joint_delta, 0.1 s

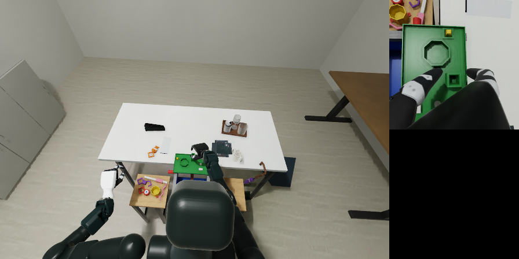R joints -57 0 11 19 -71 17 52, 558 56 135, 12 51 -85, 99 1 14, 32, tips 8 71 188, 24 122 187, 7 87 132, -14 98 127, -34 112 121. L joints 12 71 -12 -27 3 20 49, 375 423 198, 85 -45 -27, 50 57 65, 4, tips 12 108 177, 2 125 192, 15 94 146, 37 102 140, 57 114 132. Camera -41 1 1134, 62 4 -78, 10 -99 2

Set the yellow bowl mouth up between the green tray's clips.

R493498499495495507506506t500500500i500499500 L500500500500500500500499t500500500
